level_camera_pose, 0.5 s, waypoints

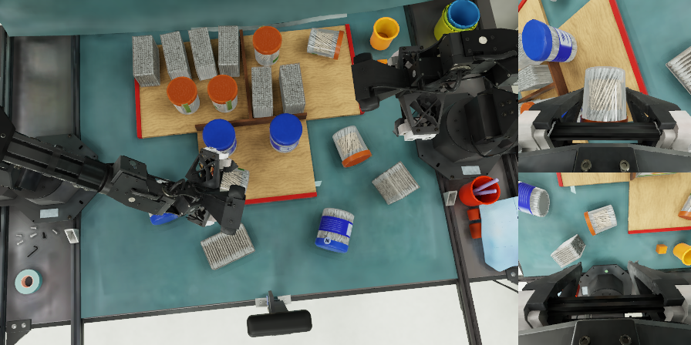R 244 701 268, -7 100 0, -8 0 100, 67. L -73 848 168, 48 82 31, -22 46 -86, 59. Camera 930, -1 98 21, 100 1 0
R561675317493600500492500600067 L482712292548582531478546414059

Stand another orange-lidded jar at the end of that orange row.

R561675317494600500493499600067 L460707267493592538456531416038
